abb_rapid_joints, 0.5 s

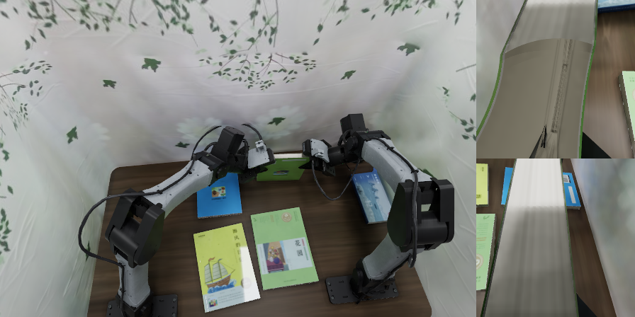R joints -2 98 71 -48 -50 -83, 354 -200 145, 19 76 -62, 98 -11 17, 15. L joints -39 114 87 -18 27 37, 365 -74 138, 21 -75 -63, -98 -12 -17, 18. Camera -87 30 919, 53 -3 -85, -9 -100 -2
T_ROB_R: MoveAbsJ [-1.6,98.2,71.5,-48.0,-49.7,-82.7], vmax, fine, tool0;
T_ROB_R: g_MoveTo 14.5;
T_ROB_L: MoveAbsJ [-38.9,114.3,86.9,-17.7,26.8,37.0], vmax, fine, tool0;
T_ROB_L: g_MoveTo 17.7;

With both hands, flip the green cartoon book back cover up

T_ROB_R: MoveAbsJ [-1.5,99.2,74.1,-51.3,-51.1,-82.2], vmax, fine, tool0;
T_ROB_R: g_MoveTo 12.2;
T_ROB_L: MoveAbsJ [-39.2,114.0,88.2,-19.3,29.3,35.3], vmax, fine, tool0;
T_ROB_L: g_MoveTo 14.9;
